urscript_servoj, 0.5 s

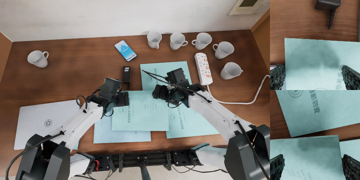R joints 17 87 50 -33 -12 37, 298 -120 76, 26 30 -92, -25 -90 -36, 84. L joints -25 89 47 -24 2 -26, 302 98 60, 36 -23 -91, -4 -97 23, 84. Camera 66 25 789, 36 -2 -93, -6 -100 -1
servoj([0.2904, 1.5150, 0.8781, -0.5845, -0.2062, 0.6377]) # right
rq_move(18) # right
servoj([-0.4442, 1.5594, 0.8276, -0.4215, 0.0421, -0.4498]) # left
rq_move(18) # left

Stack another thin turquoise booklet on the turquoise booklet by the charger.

servoj([0.0851, 1.6964, 1.1197, -0.6764, -0.4865, 0.3263]) # right
servoj([-0.5809, 1.7862, 1.1445, -0.4243, 0.0974, -0.5999]) # left
rq_move(19) # left
